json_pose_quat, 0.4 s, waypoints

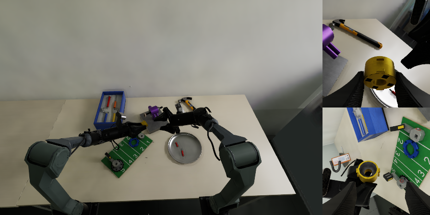R 348 -61 221, 22 83 -51, -30 -44 -84, 58. L 352 28 198, 40 -88 -26, -74 -48 48, 35. Camera -111 -55 895, 64 -2 -77, -4 -100 0
{"right": {"position": [0.348, -0.061, 0.221], "rotation": [0.493, -0.849, 0.189, -0.022], "gripper": 0.058}, "left": {"position": [0.352, 0.028, 0.198], "rotation": [0.450, 0.755, -0.243, 0.411], "gripper": 0.035}}

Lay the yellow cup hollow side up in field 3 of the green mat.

{"right": {"position": [0.348, -0.034, 0.222], "rotation": [0.533, -0.827, 0.177, 0.015]}, "left": {"gripper": 0.000}}
